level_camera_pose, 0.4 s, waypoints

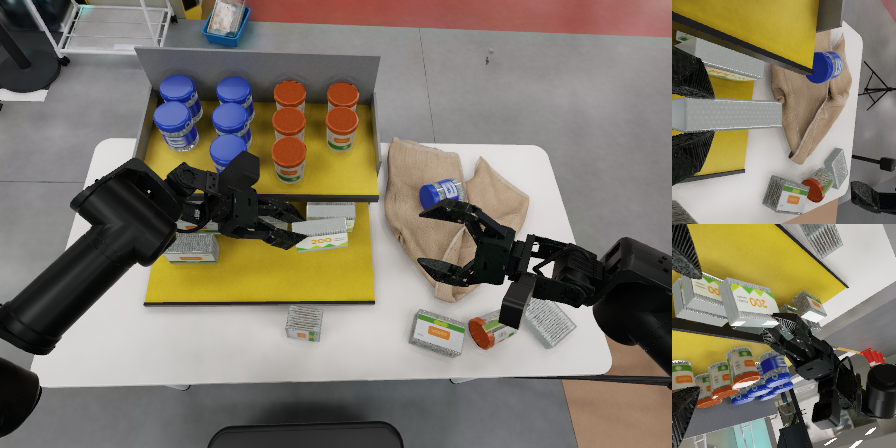R 168 626 294, -85 36 39, -13 -85 50, 93. L -24 718 339, 79 61 4, 11 -7 -99, 26. Camera 866, 5 89 44, 100 -6 0
R542657323415536539487415550093 L494679335579561504511493401026

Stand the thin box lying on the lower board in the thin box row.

R548657323417536542491416554093 L499684336574567502506497400000
